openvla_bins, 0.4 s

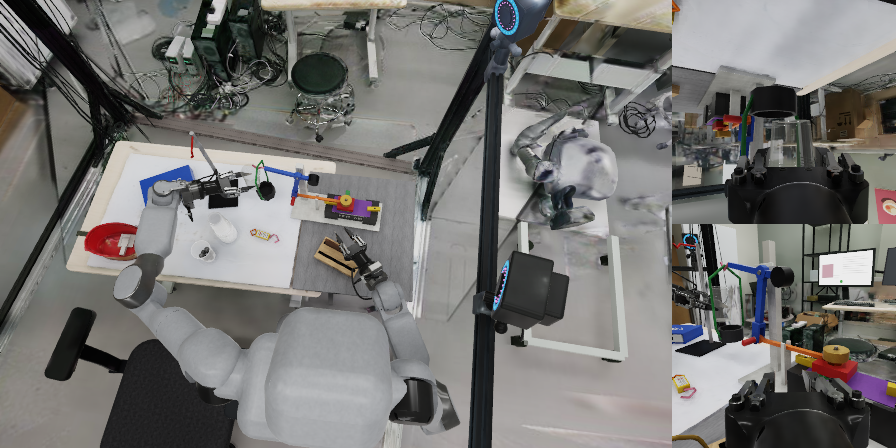R 15 24 1219, -52 -70 49, 85 -49 20, 33. L -316 -162 1247, 87 -24 42, -39 -86 33, 53. Camera 1294, 1 -36 -93

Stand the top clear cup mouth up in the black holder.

128 128 128 128 128 128 98 150 134 130 133 140 140 34
